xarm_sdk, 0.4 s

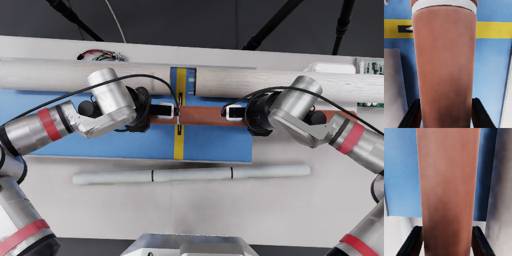R 337 -179 216, -9 15 -98, 100 2 -9, 57. L 331 148 214, -9 -16 -98, -100 -1 10, 57. Camera 309 23 1095, -1 -2 -100, 5 -100 2
right.set_servo_cartesian([336.8, -178.8, 216.5, -175.0, -8.8, 90.3])
right.set_gripper_position(560)
left.set_servo_cartesian([331.5, 147.7, 213.6, 174.5, -9.0, -88.4])
left.set_gripper_position(561)

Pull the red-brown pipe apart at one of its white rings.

right.set_servo_cartesian([340.3, -183.3, 218.0, -175.1, -8.9, 90.4])
right.set_gripper_position(159)
left.set_servo_cartesian([336.1, 143.1, 214.8, 174.7, -9.1, -88.3])
left.set_gripper_position(160)
